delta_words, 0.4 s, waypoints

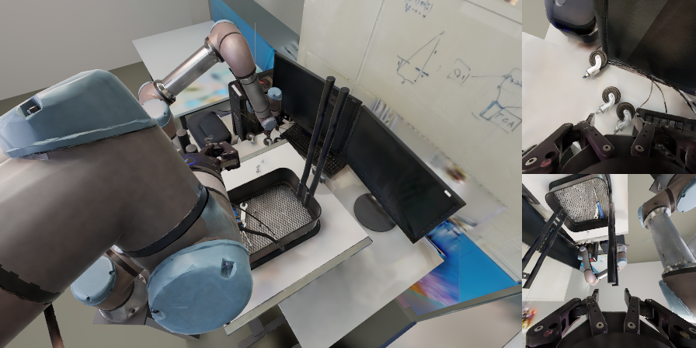R -121 351 306, -26 46 85, -96 0 -29, 55. L 81 1205 1179, 1 100 -1, 65 0 76, 80. Camera 941, 0 81 58, 100 0 0

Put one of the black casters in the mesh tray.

R right 0 tipaway 0 close 1 L left 30 down 36 away 22 ccw 1 tipleft 1
